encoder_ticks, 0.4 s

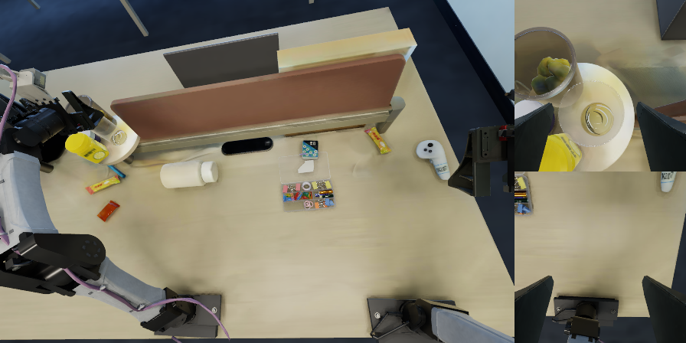R joints -11 85 110 -88 -7 -11, 273 -348 315, 46 3 -89, 4 -100 -2, 87. L joints 32 122 127 -34 26 15, 532 562 291, 90 4 -44, 4 -100 -2, 83. Camera 149 -11 715, 37 14 -92, -1 -99 -15
1928,3021,3298,1049,1973,1923,87,2410,3438,3494,1662,2342,2214,83

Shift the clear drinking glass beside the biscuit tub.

1928,3021,3298,1049,1973,1923,86,2423,3386,3376,1763,2368,2197,84
